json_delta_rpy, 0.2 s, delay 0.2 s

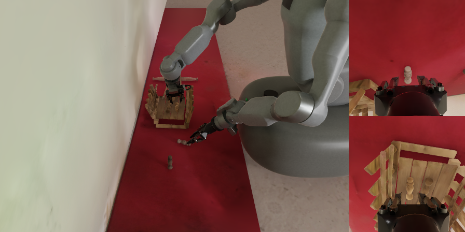R 512 -212 102, -9 -45 -89, 99 9 -14, 39. L 440 20 39, 65 -24 -73, 34 94 -1, 45. Camera 485 1060 920, 2 -81 -58, -100 -3 0

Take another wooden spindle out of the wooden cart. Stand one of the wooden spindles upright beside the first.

{"right": {"position": {"x": -1.2, "y": -1.5, "z": -5.6}, "rotation": {"roll": 0.1, "pitch": 0.0, "yaw": 0.0}, "grip": 0.42}, "left": {"position": {"x": -2.0, "y": 0.4, "z": -1.2}, "rotation": {"roll": 0.0, "pitch": 0.3, "yaw": 0.0}}}
